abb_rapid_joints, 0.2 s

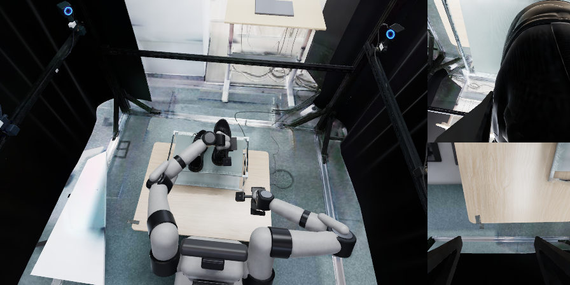R joints -53 74 -74 -141 -8 58 -56, 304 -193 251, 2 -1 -100, 100 -2 2, 89. L joints -57 15 -45 -79 -59 -40 -70, 577 -33 340, 41 -10 -91, -5 99 -13, 17. Camera -120 5 1418, 55 3 -83, 8 -100 2
T_ROB_R: MoveAbsJ [-53.2,74.2,-74.5,-141.5,-7.5,57.6,-56.4], vmax, fine, tool0;
T_ROB_R: g_MoveTo 89.4;
T_ROB_L: MoveAbsJ [-57.0,14.8,-44.7,-78.6,-58.9,-39.6,-69.8], vmax, fine, tool0;
T_ROB_L: g_MoveTo 16.6;

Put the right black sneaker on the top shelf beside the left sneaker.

T_ROB_L: MoveAbsJ [-52.6,8.0,-38.1,-68.5,-62.1,-47.2,-71.5], vmax, fine, tool0;
T_ROB_L: g_MoveTo 0.0;
